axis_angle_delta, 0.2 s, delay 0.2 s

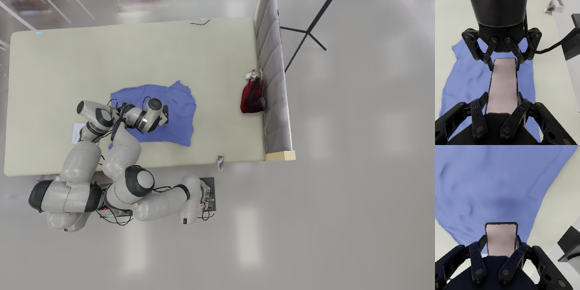R 499 -20 128, 2 41 -91, -100 1 -1, 77. L 501 59 149, 2 -41 -91, -100 0 -2, 77. Camera 183 -469 1315, 10 0 -100, -6 -100 -1

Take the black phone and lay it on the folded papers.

right position: -0.1 0.0 0.0; gripper: 3.7
left position: -0.2 0.0 0.0; rotation: -0.69 0.72 -0.04 0.7; gripper: 3.7
